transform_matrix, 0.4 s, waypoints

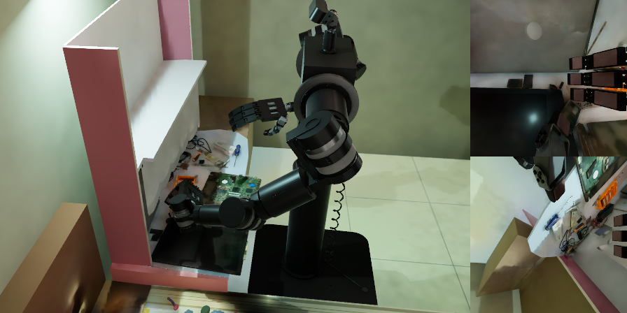R 274 -423 177, 31 67 -67, 94 -34 9, 117, tips -36 85 166, 67 209 226, 63 236 201, 63 256 169. L 555 125 45, -22 -38 -90, -79 61 -7, 48, tips -25 -98 156, -25 -147 162, -35 -168 137, -34 -186 110. Camera 117 1550 1361, 12 -82 -56, -99 -14 0
right matrix: 0.163 0.937 0.309 0.274 0.659 -0.337 0.673 -0.423 0.735 0.094 -0.672 0.177; gripper: 0.117; thumb: -0.036 0.085 0.166; index: 0.067 0.209 0.226; middle: 0.063 0.236 0.201; ring: 0.063 0.256 0.169
left matrix: -0.577 -0.786 -0.221 0.555 -0.692 0.614 -0.380 0.125 0.434 -0.067 -0.898 0.045; gripper: 0.048; thumb: -0.025 -0.098 0.156; index: -0.025 -0.147 0.162; middle: -0.035 -0.168 0.137; ring: -0.034 -0.186 0.110

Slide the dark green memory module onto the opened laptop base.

right matrix: 0.162 0.937 0.310 0.274 0.659 -0.336 0.673 -0.423 0.734 0.095 -0.672 0.177
left matrix: -0.530 -0.810 -0.252 0.551 -0.737 0.587 -0.336 0.137 0.420 0.008 -0.907 0.049; gripper: 0.061; index: -0.020 -0.160 0.172; middle: -0.027 -0.183 0.148; ring: -0.027 -0.201 0.120
